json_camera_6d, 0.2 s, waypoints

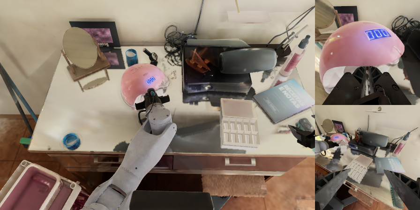R 434 51 696, -26 -31 91, 93 -34 15, 82. L -38 -49 1029, -23 -48 85, 96 -26 11, 3. Camera 860, -4 -53 -84
{"right": {"position": [0.434, 0.051, 0.696], "rotation": [-0.264, -0.887, -0.379, 0.929, -0.340, 0.147], "gripper": 0.082}, "left": {"position": [-0.038, -0.049, 1.029], "rotation": [-0.165, -0.838, -0.520, 0.960, -0.257, 0.110], "gripper": 0.003}}

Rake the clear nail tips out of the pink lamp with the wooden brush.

{"right": {"position": [0.434, 0.051, 0.696], "rotation": [-0.264, -0.887, -0.379, 0.929, -0.340, 0.147], "gripper": 0.082}, "left": {"position": [-0.020, -0.065, 1.039], "rotation": [-0.159, -0.841, -0.518, 0.963, -0.249, 0.108], "gripper": 0.000}}
